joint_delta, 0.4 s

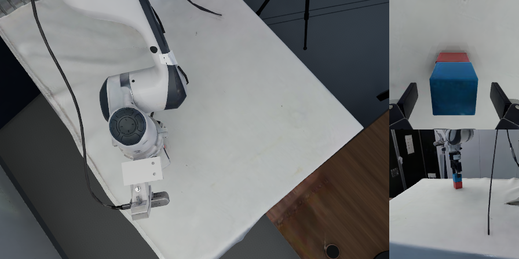R joints -26 30 0 -111 0 141 -62, 559 -273 84, 0 0 -100, 58 -81 0, 88. Camera 724 -242 934, -15 12 -98, 63 78 0

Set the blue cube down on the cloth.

R497510502501502510498445
